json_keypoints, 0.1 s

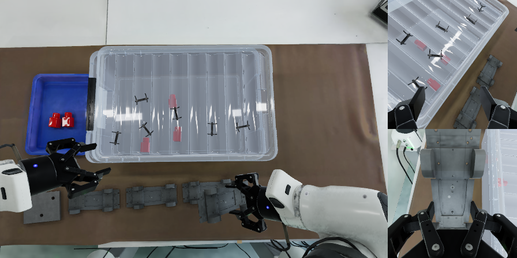R 330 -93 240, -6 61 -79, 100 10 0, 68. L 449 245 318, 24 -61 -75, -78 -58 22, 77. Camera 444 8 858, 14 0 -99, -1 -100 0
{"right": {"points": [337.4, -165.8, 335.0, 286.6, -96.8, 240.2, 373.9, -88.4, 240.1]}, "left": {"points": [419.6, 318.4, 408.1, 410.8, 216.7, 328.5, 487.0, 273.3, 307.2]}}

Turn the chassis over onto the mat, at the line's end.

{"right": {"points": [326.5, -209.6, 307.8, 299.6, -164.7, 197.2, 347.5, -161.8, 197.1]}, "left": {"points": [441.2, 299.6, 409.2, 439.3, 211.2, 314.6, 499.2, 285.4, 294.3]}}
